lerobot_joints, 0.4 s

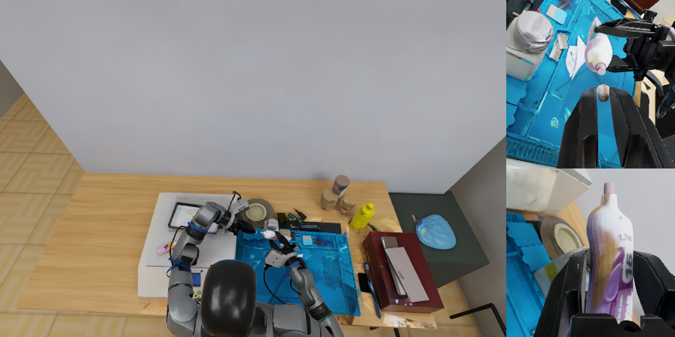R joints 6 -41 7 -41 -13 12 15, 285 -121 145, 87 48 -14, 38 -47 79, 33. L joints -79 27 -25 18 -32 86 -67, 293 -44 181, -13 -84 -53, -81 -22 55, 10. Camera -118 -22 1035, 63 -2 -78, 0 -100 3
{"right_j1.pos": 6.1, "right_j2.pos": -41.0, "right_j3.pos": 7.1, "right_j4.pos": -41.0, "right_j5.pos": -12.6, "right_j6.pos": 11.6, "right_j7.pos": 14.7, "right_grip.pos": 41, "left_j1.pos": -79.0, "left_j2.pos": 26.7, "left_j3.pos": -25.2, "left_j4.pos": 18.2, "left_j5.pos": -31.7, "left_j6.pos": 86.5, "left_j7.pos": -66.9, "left_grip.pos": 12}

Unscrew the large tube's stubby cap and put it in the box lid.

{"right_j1.pos": 14.2, "right_j2.pos": -51.9, "right_j3.pos": -9.4, "right_j4.pos": -33.1, "right_j5.pos": 14.6, "right_j6.pos": 12.1, "right_j7.pos": 36.8, "right_grip.pos": 0, "left_j1.pos": -70.8, "left_j2.pos": 43.6, "left_j3.pos": -25.0, "left_j4.pos": 13.2, "left_j5.pos": -29.3, "left_j6.pos": 59.1, "left_j7.pos": -74.7, "left_grip.pos": 0}
